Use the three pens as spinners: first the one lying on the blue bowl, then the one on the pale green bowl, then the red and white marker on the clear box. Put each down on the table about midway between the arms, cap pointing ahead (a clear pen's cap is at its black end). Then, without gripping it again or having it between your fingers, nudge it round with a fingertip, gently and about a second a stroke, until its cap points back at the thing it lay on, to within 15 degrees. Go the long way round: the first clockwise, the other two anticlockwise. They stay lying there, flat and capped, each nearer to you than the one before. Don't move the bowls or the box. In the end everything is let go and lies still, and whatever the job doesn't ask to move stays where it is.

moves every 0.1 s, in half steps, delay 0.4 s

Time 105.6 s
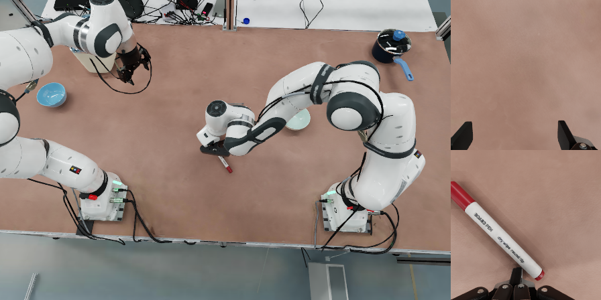C568 R494780364500600498401500515001e585640347 L411721420500600500557500582089e367613316

hold
hold
hold
hold
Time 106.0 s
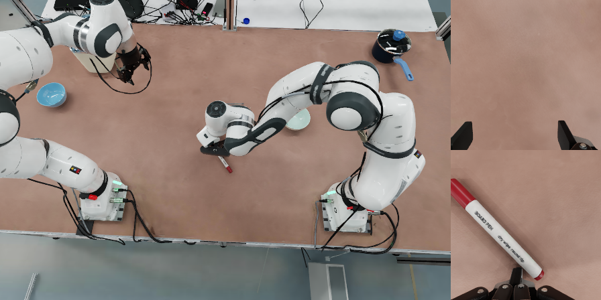C568 R494780365500600500401500513001e585640347 L411721420500600500557500582089e367613316

hold
hold
R485502489500490500500
R470506480500476500500
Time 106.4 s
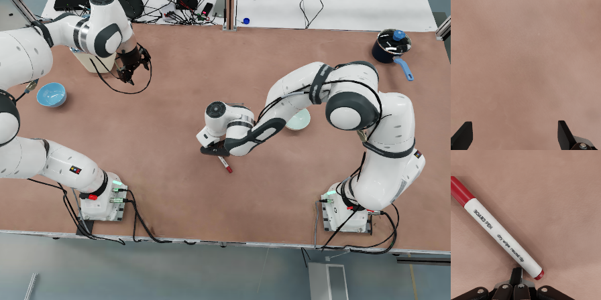C568 R494781365500600500401500512001e584641347 L411721420500600500557500582089e367613316

R455506466500464500500
R444506454500456500500
R441504443500452500500
R445502436500452498500
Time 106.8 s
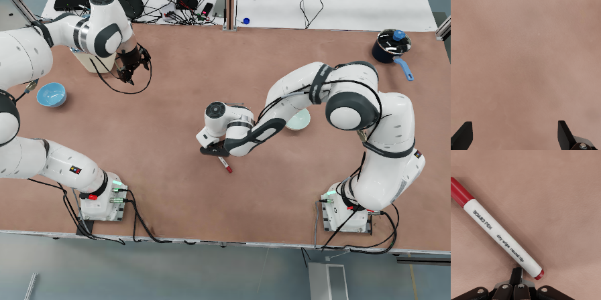C568 R493780364500600500400500510001e584641347 L411721420500600500557500582089e367613316

R452500430500450498500
R462500429500450498500
R473502440500450500500
R482504451500450500500
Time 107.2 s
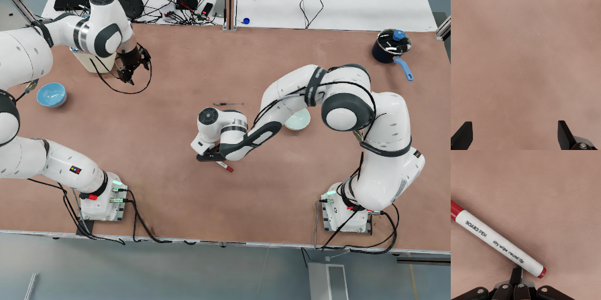C568 R485780356500600500401500490001e581644347 L411721420500600500557500582089e367613316

R478498478500472500500
R474494496500492498500
R469492509500504498500
R469492509500508498500
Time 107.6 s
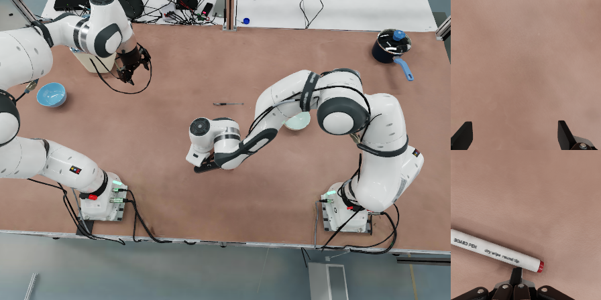C568 R480780347500600500406500467001e578646346 L411721420500600500557500582089e367613316

R472496502498510498500
R478498498498512498500
R481500494498510498500
R487502489496552500500
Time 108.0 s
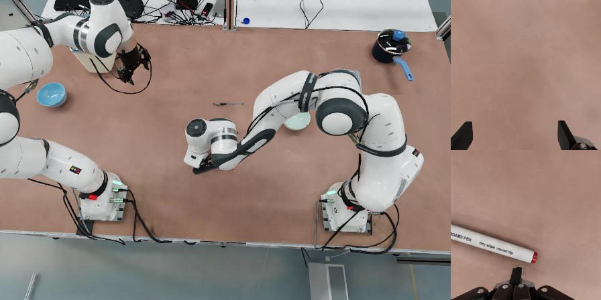C568 R477778348500600501406500466001e577647346 L411721420500600500557500582089e367613316

R493504487496596500500
R495504486498628500500
R495500486498640500500
R491492487500598502500
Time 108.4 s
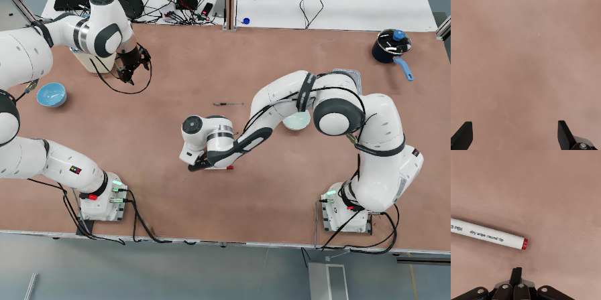C568 R474777350500600501403500476001e575648346 L411721420500600500557500582089e367613316

R491486491500556504500
R494482495500524504500
R498482496500510504500
R500482496500506504500
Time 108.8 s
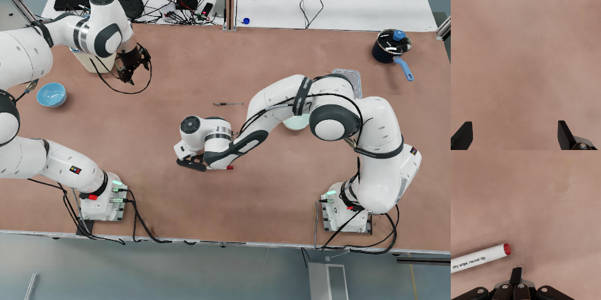C568 R474780349502600500408502539001e573649343 L411721420500600500557500582089e367613316

R501482494
R503484492
R507488491
R509494493
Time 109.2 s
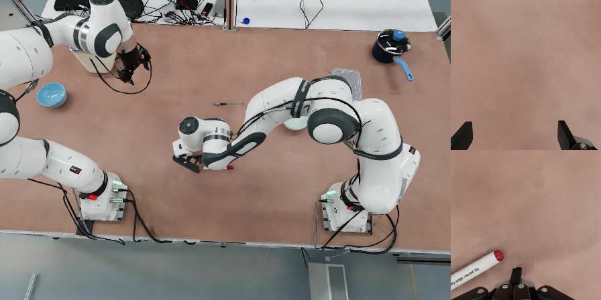C568 R473780349502600500412501548001e572649341 L411721420500600500557500582089e367613316

R512500497
R510504501
R504504502
hold
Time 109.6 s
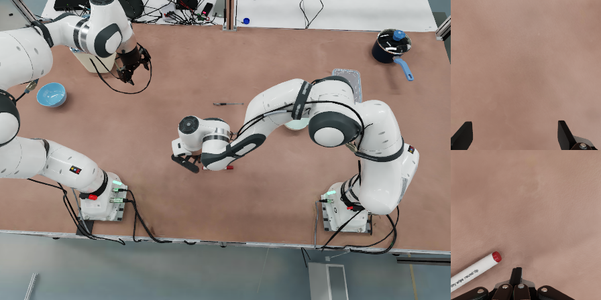C568 R472777348500600501413500549001e572647339 L411721420500600500557500582089e367613316

hold
R500500500
R502500498
R506498498
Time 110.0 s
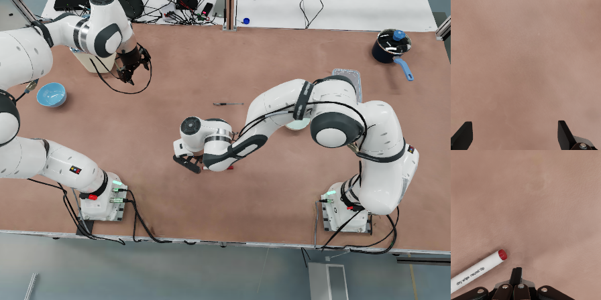C568 R474778348500600501413500549001e573646339 L411721420500600500557500582089e367613316

R508498497
R508498497
R506496500
R504496500
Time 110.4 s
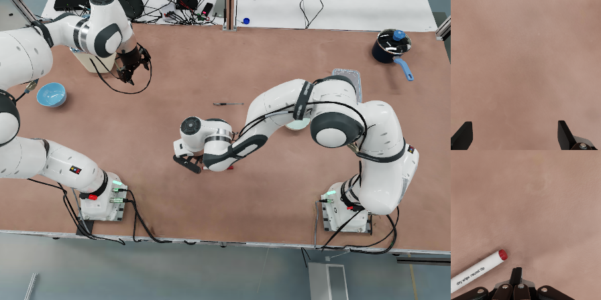C568 R474778348500600501413500549001e573646339 L411721420500600500557500582089e367613316

R502496500
hold
hold
hold
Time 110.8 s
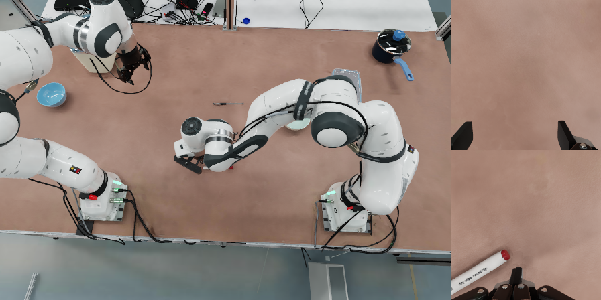C568 R475778348500600501413500549001e573646339 L411721420500600500557500582089e367613316

hold
hold
R504500498
R506500498
R508500499
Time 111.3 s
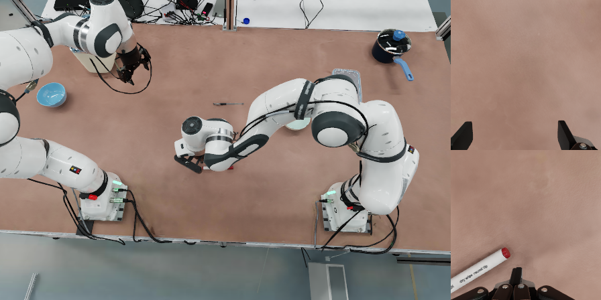C568 R475777348500600500413500549001e574646339 L411721420500600500557500582089e367613316

R508498499
R506498500
R504498500
hold
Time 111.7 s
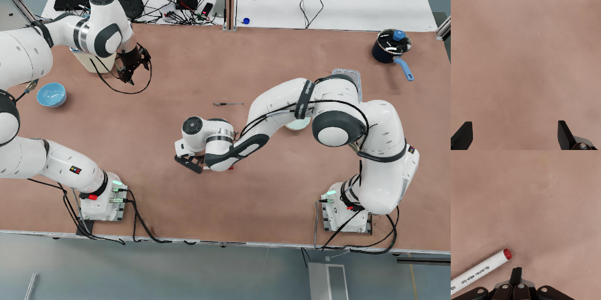C568 R476777347500600500413500549001e574645339 L411721420500600500557500582089e367613316

hold
hold
hold
R506506500
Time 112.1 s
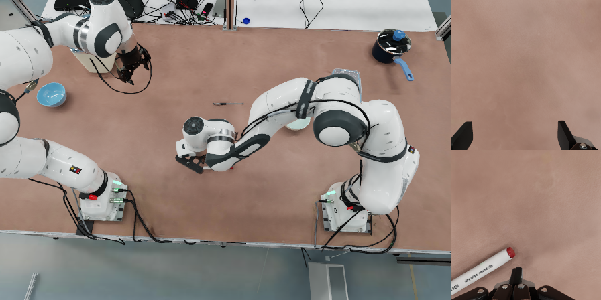C568 R476777347500600500413500549001e574645339 L411721420500600500557500582089e367613316

R512514497
R518520495
R522522496
R516516481500484500500
R509508469502468500500
R506502453502456500500
R506498447504450500500
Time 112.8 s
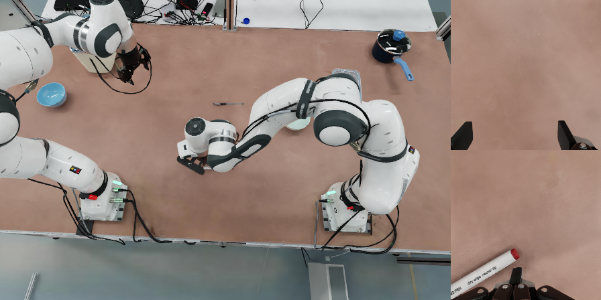C568 R478779346500600499412500548001e575645339 L411721420500600500557500582089e367613316

R508498453506448500500
R511500463506446501500
R510502477506446501500
R509502489506446501500
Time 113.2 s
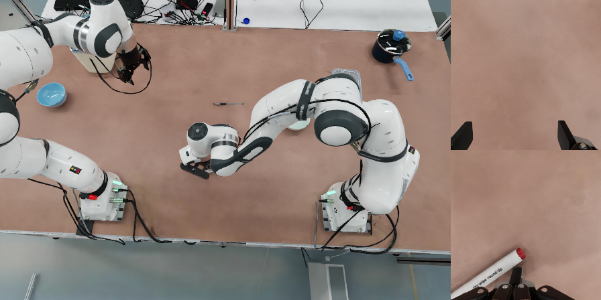C568 R480781339500600497405501532001e575644339 L411721420500600500557500582089e367613316

R504462504506444501500
R499420512506444501500
R500386542506444501540
R506368568508444499540
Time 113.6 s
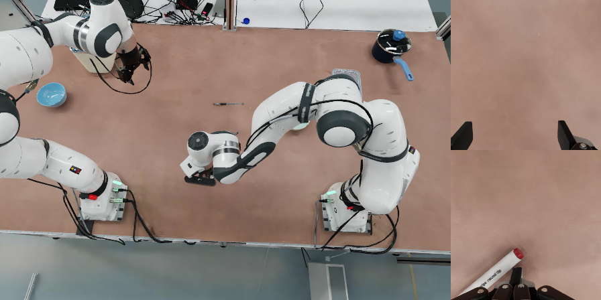C568 R481781332501600497400501506001e576643338 L411721420500600500557500582089e367613316

R511402559508460497540
R511444539506478496540
R509482513502492496540
R506502498500498496540
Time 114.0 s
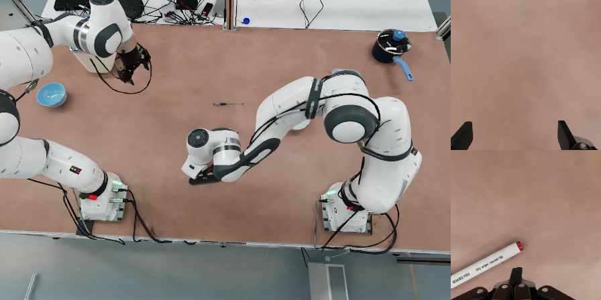C568 R480768335499600498403498476015e580639339 L411721420500600500557500582089e367613316

R504504496500500496536
R500502498500500496523
R496500500500500498510
R494498500
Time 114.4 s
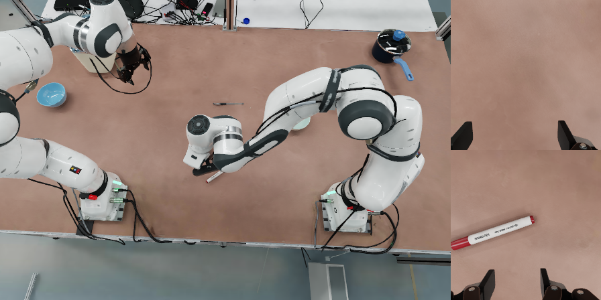C568 R481761340499600500405499468066e585635339 L411721420500600500557500582089e367613316

R494498502
R492498503
R492498503
R492500501
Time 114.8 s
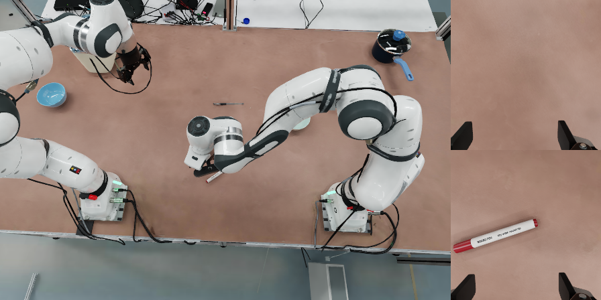C568 R482761339500600500405500467089e585635339 L411721420500600500557500582089e367613316

R494502499
R496504496
R498504496
R498506498
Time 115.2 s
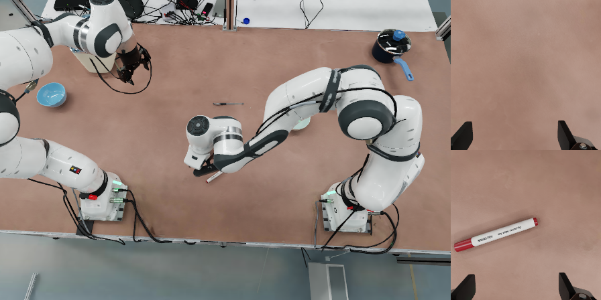C568 R482761340500600500405500468089e585635339 L411721420500600500557500582089e367613316

R498504500
R498504500
R498504500
hold
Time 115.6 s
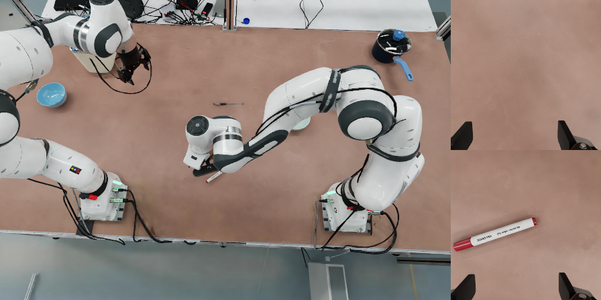C568 R481761340500600500405500467089e585635339 L411721420500600500557500582089e367613316

hold
hold
R509496507502500498500e503494494
R532488523506498496500e514478477
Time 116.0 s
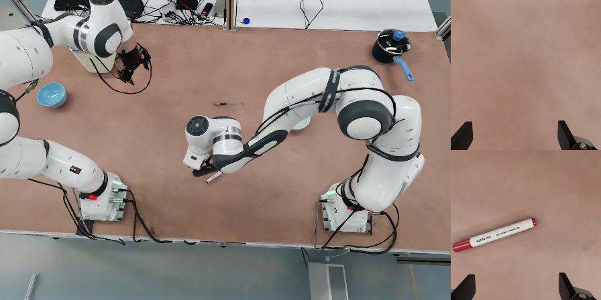C568 R481761339500600500405500467089e585635339 L411721420500600500557500582089e367613316

R568474547511494489500e532456453
R608446573517494487500e560428423
R648410592521496486500e593402392
R678374593521500490500e632386371
R698350584518502497500e665384360
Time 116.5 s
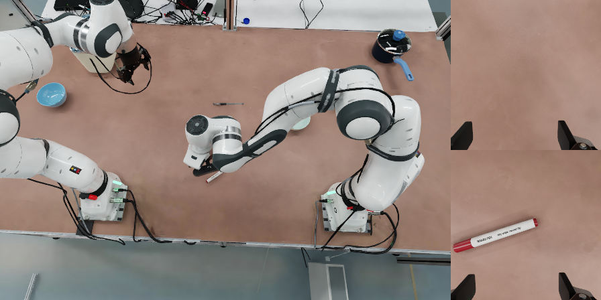C568 R483762341502600499406502466089e586634337 L411721420500600500557500582089e367613316

R657380549514504499500e641412388
R655386529506504505500e652428395
R649402508497506510500e657446409
R644414500489504515500e660458418
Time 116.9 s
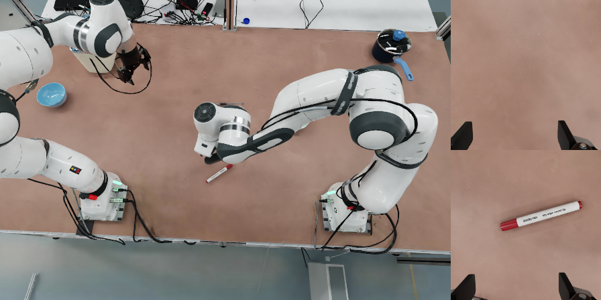C568 R500751356509599505407511465089e594626327 L411721420500600500557500582089e367613316

R632426495489504517500e653470431
R603444487491504515500e626482445
R571468482495502510500e589490462
R545488480
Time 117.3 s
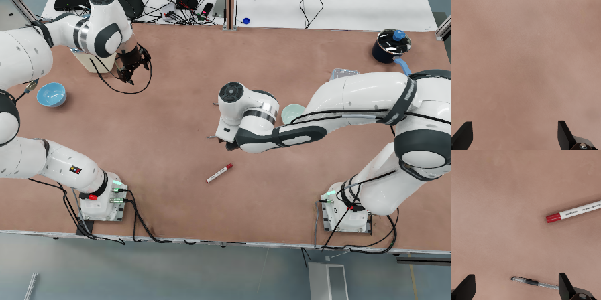C568 R518735360507600504406508466089e612616315 L411721420500600500557500582089e367613316

R529500486
R523504490
R522502496
R522500498
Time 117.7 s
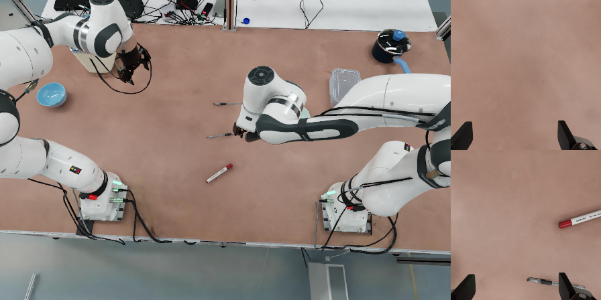C568 R528728360501600500406501466089e624614310 L411721420500600500557500582089e367613316

R518498499
R514494499
R506494498
R502496498
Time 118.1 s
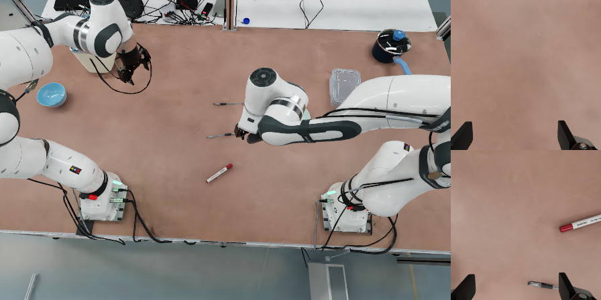C568 R529729359502600499406501466089e626613309 L411721420500600500557500582089e367613316

hold
hold
R496502502
R496502502
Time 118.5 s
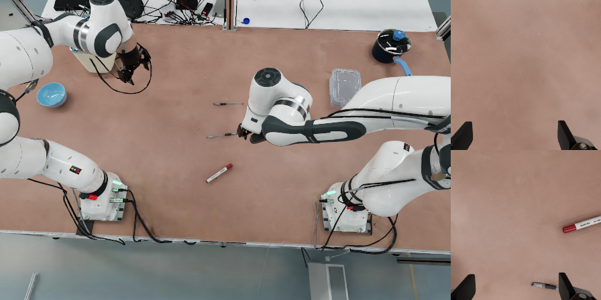C568 R531728358500600500406500467089e628613308 L411721420500600500557500582089e367613316

R496502502
R496502502
R496502502
R496502502
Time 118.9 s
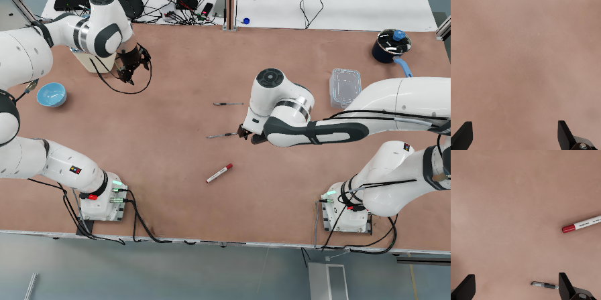C568 R531728358500600500406500467089e629613308 L411721420500600500557500582089e367613316

R496502502
R496502502
R496502502
R496502502
R496502502
R496502502
R496502502
R496502502
R496502502
R496500502
hold
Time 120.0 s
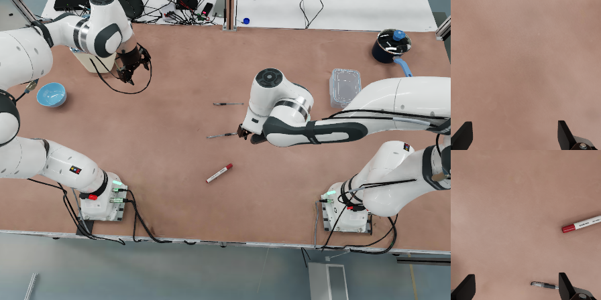C568 R531728358500600500406500467089e629613308 L411721420500600500557500582089e367613316

done
